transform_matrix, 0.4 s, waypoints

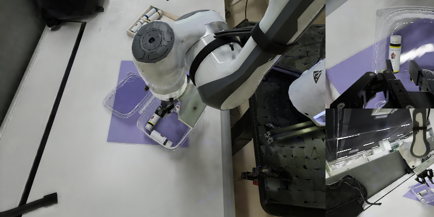R 410 42 86, -14 -21 -97, 51 82 -25, 33. Camera 422 350 668, 4 -44 -90, -100 -7 -1
matrix: -0.851 0.507 -0.136 0.410 0.525 0.825 -0.209 0.042 0.007 -0.249 -0.968 0.086; gripper: 0.033

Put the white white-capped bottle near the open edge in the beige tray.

matrix: -0.852 0.505 -0.137 0.407 0.523 0.825 -0.216 0.030 0.004 -0.255 -0.967 0.022
